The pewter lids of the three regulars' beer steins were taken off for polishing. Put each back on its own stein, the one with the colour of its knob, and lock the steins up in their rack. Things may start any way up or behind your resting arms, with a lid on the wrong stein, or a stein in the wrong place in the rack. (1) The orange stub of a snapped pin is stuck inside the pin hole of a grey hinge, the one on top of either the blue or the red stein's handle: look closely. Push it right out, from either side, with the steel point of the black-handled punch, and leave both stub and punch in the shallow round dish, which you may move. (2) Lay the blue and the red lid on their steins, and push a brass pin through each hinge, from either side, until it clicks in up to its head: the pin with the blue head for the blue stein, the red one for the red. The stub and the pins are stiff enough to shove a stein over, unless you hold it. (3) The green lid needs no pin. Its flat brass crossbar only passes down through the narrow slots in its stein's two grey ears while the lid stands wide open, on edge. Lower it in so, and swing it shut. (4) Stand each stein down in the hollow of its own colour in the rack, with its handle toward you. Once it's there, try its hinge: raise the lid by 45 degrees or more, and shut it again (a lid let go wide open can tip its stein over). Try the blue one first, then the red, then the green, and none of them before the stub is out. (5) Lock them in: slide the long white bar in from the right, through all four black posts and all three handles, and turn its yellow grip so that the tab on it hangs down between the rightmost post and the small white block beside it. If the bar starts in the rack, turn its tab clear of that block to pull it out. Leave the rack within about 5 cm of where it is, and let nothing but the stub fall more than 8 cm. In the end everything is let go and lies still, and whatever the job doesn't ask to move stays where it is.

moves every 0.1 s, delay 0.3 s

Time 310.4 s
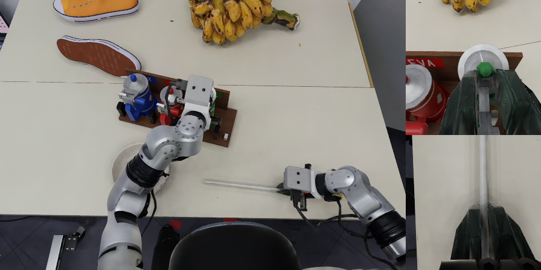C567 R547669283440580506512502599007e588617238 L501636335520553582597500476015e463626271

L497531490477502506490
L496529489484502504490
L497528487489503503530
L498527487490503503530
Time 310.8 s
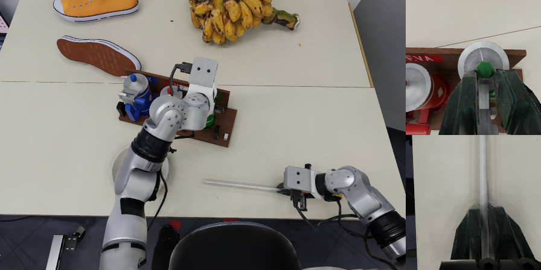C567 R547669283440580506512502599007e588617238 L502636338516571569597500477015e468616276

L500516492494501501523
L504499498499501499505
L502499499
hold
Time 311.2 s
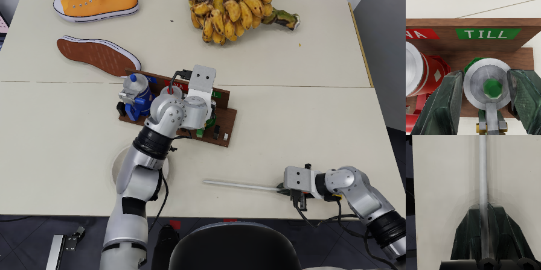C567 R547669283440580506512502599007e588617238 L500645334515580559597500475043e469616276

hold
hold
hold
hold
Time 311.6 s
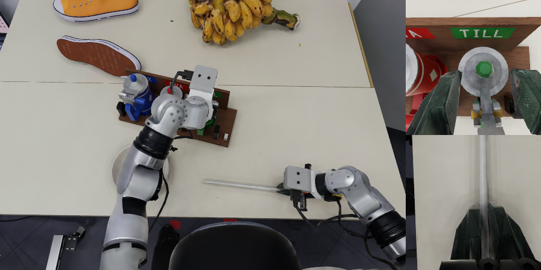C567 R547669283440580506512502599007e588617238 L501645334516580558597500475044e469615276

hold
R502486501502500500493 L499489492
R503472502503501499493 L498478484500501499500
R508472511511502498493 L509473482502508494500
